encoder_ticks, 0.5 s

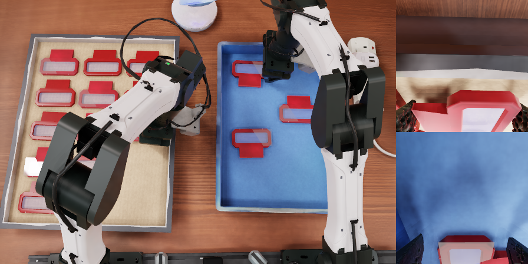R joints 10 144 122 -67 -7 104, 476 -155 19, 0 13 -99, -100 8 1, 66. L joints -30 115 79 -63 -18 62, 314 138 53, 1 35 -94, -100 4 0, 70. Camera 35 22 888, 30 0 -95, -1 -100 -1
2159,3682,3431,1290,1968,3226,66,1710,3358,2946,1332,1838,2753,70

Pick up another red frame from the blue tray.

2163,3690,3436,1286,1967,3227,67,1710,3358,2944,1333,1844,2755,55
